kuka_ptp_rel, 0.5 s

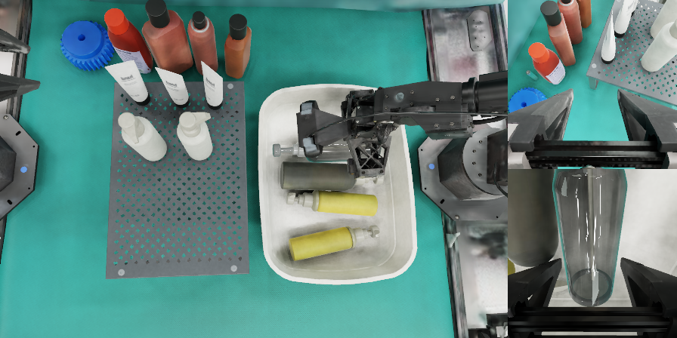R joints -9 -4 47 -2 53 -11, 42 -239 45, 1 -12 -99, 100 6 0, 65. L joints 22 -58 47 -1 54 1, 80 261 278, 26 -68 -68, -93 -36 0, 46. Camera -127 -8 691, 18 -5 -98, 0 -100 5

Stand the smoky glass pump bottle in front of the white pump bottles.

R: PTP_REL {A1 -0.37, A2 0.08, A3 -0.02, A4 -0.03, A5 0.03, A6 -0.36}
R: GRIP(61.3)
L: GRIP(46.5)
